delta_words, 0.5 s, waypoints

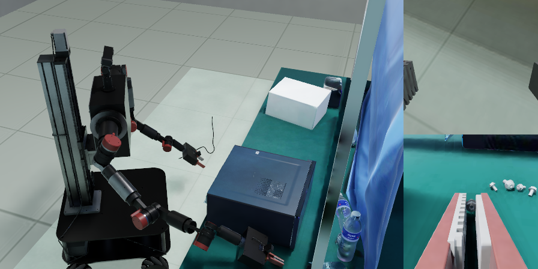R 290 1328 1097, 87 44 -20, -22 0 -97, 6. L 3 1797 2299, 72 69 7, 11 -1 -99, 70. Base. Camera 1342, 0 56 83, 100 0 0

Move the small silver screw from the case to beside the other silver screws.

R right 1 up 3 tipaway 0 open 33 L right 0 B500500500
